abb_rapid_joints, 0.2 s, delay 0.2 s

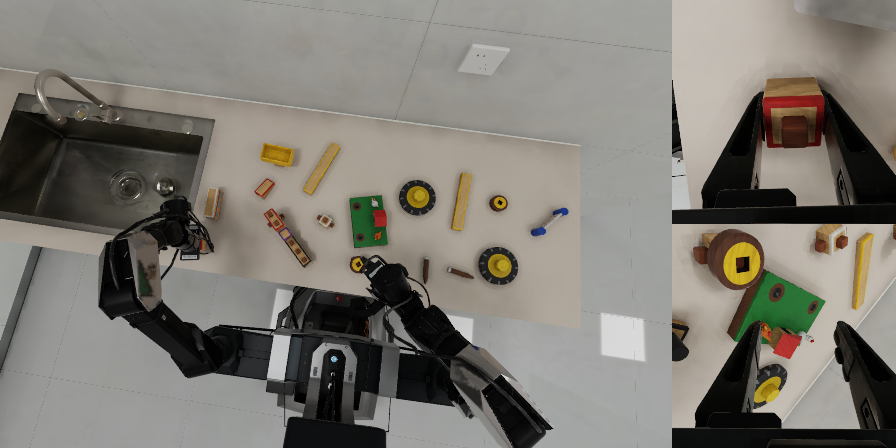R joints 45 106 -53 -2 -1 -94, 287 -58 152, 46 45 -77, 50 58 64, 47. L joints 19 124 -59 22 10 -80, 290 469 21, -3 17 -98, 98 18 0, 31. Camera 239 20 950, 18 3 -98, 13 -99 -1
T_ROB_R: MoveAbsJ [44.9,106.4,-52.9,-1.5,-0.6,-93.9], vmax, fine, tool0;
T_ROB_R: g_MoveTo 47.2;
T_ROB_L: MoveAbsJ [19.3,123.8,-58.5,22.1,10.3,-80.3], vmax, fine, tool0;
T_ROB_L: g_MoveTo 31.2;

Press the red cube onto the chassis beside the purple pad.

T_ROB_R: g_MoveTo 47.5;
T_ROB_L: MoveAbsJ [19.3,123.0,-59.2,23.6,10.3,-80.2], vmax, fine, tool0;
T_ROB_L: g_MoveTo 0.0;
